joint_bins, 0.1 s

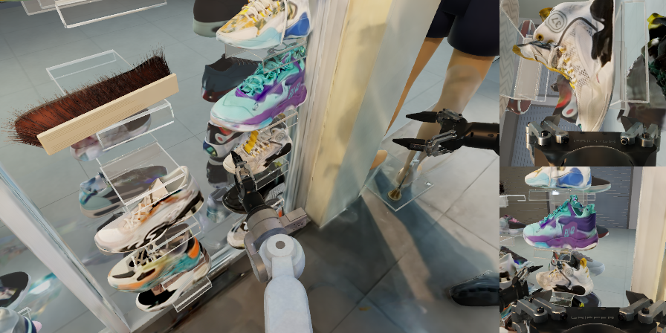R joints -97 62 71 134 40 -34 -24, 418 -324 748, 92 28 -28, 29 -96 -1, 103. L joints 36 -84 14 -70 64 21 -9, 686 -71 588, 95 -31 0, -2 -5 -100, 89. Camera 212 261 1159, 55 -45 -71, -63 -78 0

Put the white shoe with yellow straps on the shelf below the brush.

128 128 128 128 128 128 128 255 127 130 131 127 124 130 127 219
